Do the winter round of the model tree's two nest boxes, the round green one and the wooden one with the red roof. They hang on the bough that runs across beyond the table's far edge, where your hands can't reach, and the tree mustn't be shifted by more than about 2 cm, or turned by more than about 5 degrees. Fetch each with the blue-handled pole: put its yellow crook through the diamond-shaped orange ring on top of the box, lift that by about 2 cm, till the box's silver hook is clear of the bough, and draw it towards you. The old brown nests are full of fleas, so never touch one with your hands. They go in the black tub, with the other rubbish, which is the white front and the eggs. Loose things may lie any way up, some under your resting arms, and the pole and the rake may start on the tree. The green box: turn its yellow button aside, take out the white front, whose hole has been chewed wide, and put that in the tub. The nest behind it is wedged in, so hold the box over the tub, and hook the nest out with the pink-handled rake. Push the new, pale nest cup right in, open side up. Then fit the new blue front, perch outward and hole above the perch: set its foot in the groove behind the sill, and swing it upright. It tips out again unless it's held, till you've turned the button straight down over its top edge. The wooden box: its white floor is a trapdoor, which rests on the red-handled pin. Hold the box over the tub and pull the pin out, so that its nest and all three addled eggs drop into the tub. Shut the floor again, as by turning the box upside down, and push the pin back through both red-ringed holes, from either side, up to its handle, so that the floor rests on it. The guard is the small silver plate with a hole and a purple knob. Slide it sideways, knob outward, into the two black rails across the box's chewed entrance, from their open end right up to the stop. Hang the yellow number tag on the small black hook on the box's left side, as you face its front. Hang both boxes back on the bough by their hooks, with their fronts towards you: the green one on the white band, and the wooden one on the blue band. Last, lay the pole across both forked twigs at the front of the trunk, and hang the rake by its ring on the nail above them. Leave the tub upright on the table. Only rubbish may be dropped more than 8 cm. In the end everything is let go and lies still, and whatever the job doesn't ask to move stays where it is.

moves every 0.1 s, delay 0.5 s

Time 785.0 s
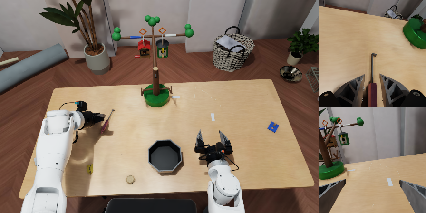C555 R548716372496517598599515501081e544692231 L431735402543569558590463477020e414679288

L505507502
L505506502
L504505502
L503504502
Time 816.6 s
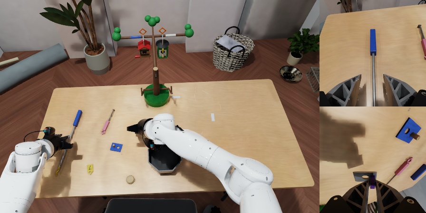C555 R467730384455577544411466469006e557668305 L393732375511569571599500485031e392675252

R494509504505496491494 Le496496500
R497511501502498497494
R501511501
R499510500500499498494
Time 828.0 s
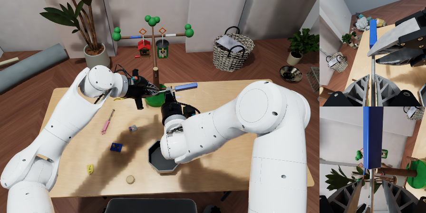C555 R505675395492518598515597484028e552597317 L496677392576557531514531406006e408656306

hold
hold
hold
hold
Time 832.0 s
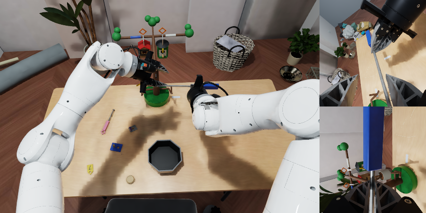C555 R528679402490546588468582453003e573592308 L504668399576562519481549415039e422643317

R500501500494521541497
R499500499494521541497e520534493
R499499500495521541497e517534493
R498501499494521542497
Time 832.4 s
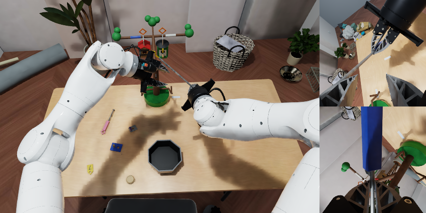C555 R528679402490546588419548465003e584602306 L505667399576562519480550415040e422643317

R498501499494520541497
R498499500495520541497 Le498495501
R498499500495521541497 Le498495501
R499499500494521541497 L498498501
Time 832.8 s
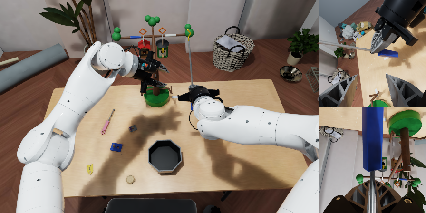C555 R528679403490546588401489495003e591614304 L505667399576562519480549415040e422643317

R499499500494520541497e505538490 L499499501
R500499500495521541497e503542488
R501500500495522542497
R500500500495521542497
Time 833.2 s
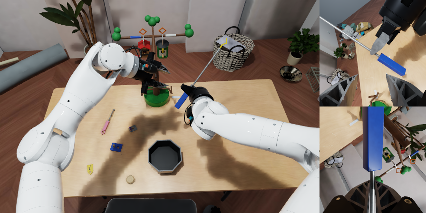C555 R528680402490546588435430529003e595628300 L505668399576563519480549415040e422643318

R499498501495521541497
R501499501497513523497
R501499501499504506497
hold
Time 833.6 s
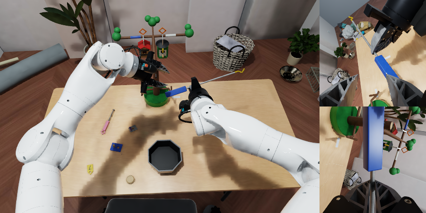C555 R528680402489546588498411546003e595642297 L505668399576563519480549415040e421642318

hold
hold
hold
L506504500
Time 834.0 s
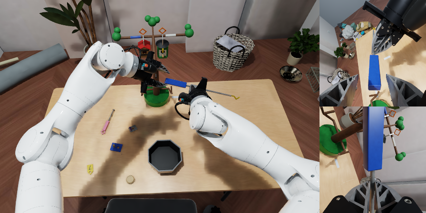C555 R528680402490546588529417547003e593652294 L505668399576563519480549415040e421642318

L511508501501501500500
L510507499
L508508499
L509508501
L510509500
L508507500
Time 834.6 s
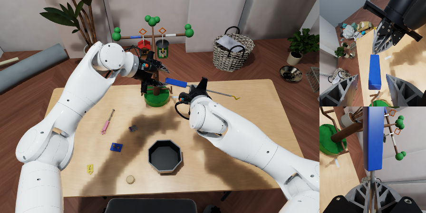C555 R528679402490546588530417547003e593652294 L507669400576562519480550416040e422642318

L507507500
L507507500
L507506500
L506505500
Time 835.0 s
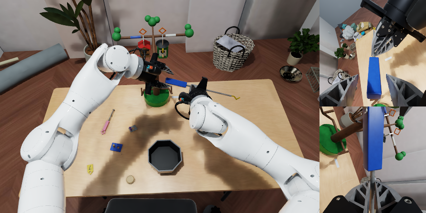C555 R528679402490546588530417547003e593652294 L510671400576562519480550416040e425643318

L504504499500500500460
L502503499500500500460
L501502499500500500476
L501502499500500500479
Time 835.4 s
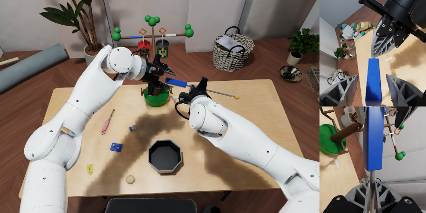C555 R528679402490546588530417547003e593652294 L511673401576562519480550416040e426643319

L501502499500500500479
L501502499500500500479
hold
hold
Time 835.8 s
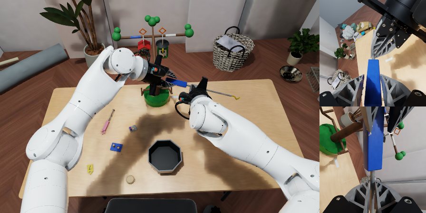C555 R528679402490546588530417547003e593652294 L512673401576562519480551416022e427644319

hold
hold
R500500500500499500520
R500500500500499500520
